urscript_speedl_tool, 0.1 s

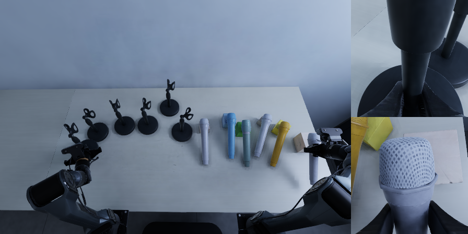R 589 835 291, 1 91 41, 100 2 -5, 37. L -474 886 326, -36 52 77, 91 2 41, 16. Camera 967, -3 87 48, 100 3 0

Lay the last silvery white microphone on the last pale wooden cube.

speedl(in_tool([-0.020, 0.078, 0.039, -0.08, -0.09, 0.05]), a=5) # right
rq_move(255) # right
speedl(in_tool([0.018, -0.101, 0.056, 0.19, 0.01, -0.11]), a=5) # left
rq_move(255) # left
